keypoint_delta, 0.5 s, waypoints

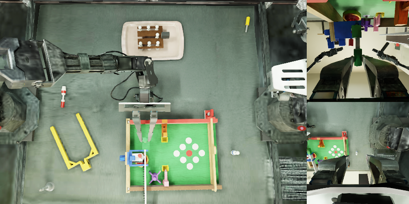R 293 520 117, 0 100 -1, 100 0 1, 35. L -13 737 29, 2 25 -97, 100 -2 2, 14. Camera 858, 2 98 18, 100 -2 0

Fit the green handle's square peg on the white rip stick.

R500500500495500500504500500 L498513500487503499514502500
